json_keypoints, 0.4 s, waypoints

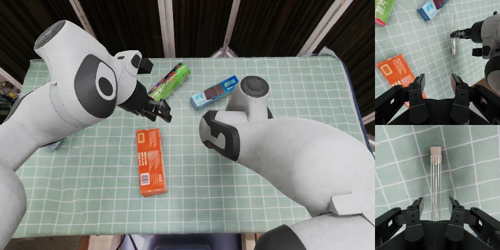R 532 -168 39, 3 -1 -100, 20 98 -1, 44. L 483 75 255, -6 -47 -88, -23 -85 47, 46. Camera 233 2 844, 36 -1 -93, 2 -100 2
{"right": {"points": [529.1, -165.9, 159.4, 526.1, -199.0, 39.8, 538.8, -136.2, 39.2]}, "left": {"points": [489.4, 130.7, 360.6, 475.0, 46.6, 270.0, 490.1, 102.7, 239.4]}}

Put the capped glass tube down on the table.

{"right": {"points": [522.0, -166.0, 239.4, 516.1, -198.1, 119.6, 529.1, -135.7, 119.2]}, "left": {"points": [488.9, 131.1, 360.2, 474.8, 46.3, 270.3, 490.2, 102.3, 239.1]}}
